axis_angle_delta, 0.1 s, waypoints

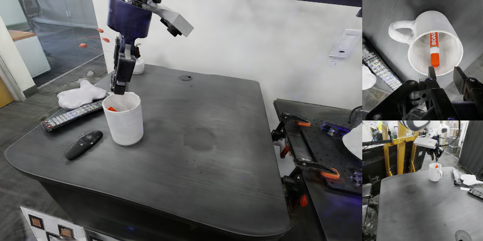R 685 127 169, 24 14 -96, -50 87 0, 31. Camera 487 447 366, 12 -76 -63, -98 -21 5

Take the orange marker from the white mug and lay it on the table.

position: 0.3 -0.1 -1.3; rotation: 0.67 0.18 0.72 0.4; gripper: 3.0
